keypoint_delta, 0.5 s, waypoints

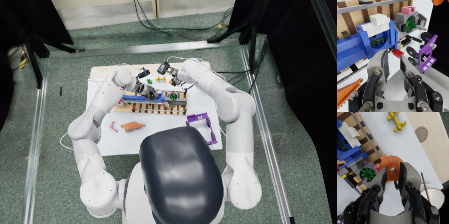R 37 1096 582, -29 91 29, 53 -10 84, 19. L -67 1117 497, 68 73 -4, 73 -68 -5, 19. Camera 1235, 0 94 34, 100 0 0

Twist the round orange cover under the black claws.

R519470475482491481446495455 L500499501496502500503496499
